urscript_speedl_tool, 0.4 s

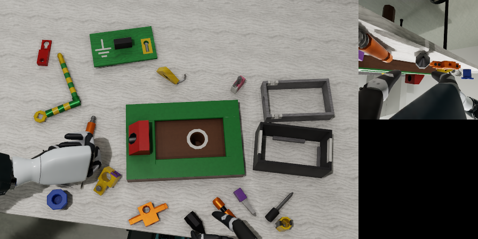R 47 953 117, -54 50 68, -76 5 -64, 47, tips -5 58 202, 1 119 199, -12 80 138, -35 88 135, -57 99 133. L -194 957 277, 14 73 67, 98 1 -21, 39, tips -16 77 182, -7 168 173, 5 111 123, 28 117 119, 51 127 115. Camera 1006, 0 94 33, 100 0 0

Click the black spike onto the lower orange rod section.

speedl(in_tool([0.006, 0.001, 0.003, 0.00, 0.00, 0.00]), a=5) # right
rq_move(139) # right
set_thumb([0.000, 0.000, 0.000]) # right
set_index([0.000, 0.000, 0.000]) # right
set_middle([0.000, 0.000, 0.000]) # right
set_ring([0.000, 0.000, 0.000]) # right
set_little([0.000, 0.000, 0.000]) # right
speedl(in_tool([0.000, 0.001, 0.000, 0.00, 0.00, 0.00]), a=5) # left
rq_move(158) # left
set_thumb([0.000, 0.000, 0.000]) # left
set_index([0.000, 0.000, 0.000]) # left
set_middle([0.000, 0.000, 0.000]) # left
set_ring([0.000, 0.000, 0.000]) # left
set_little([0.000, 0.000, 0.000]) # left
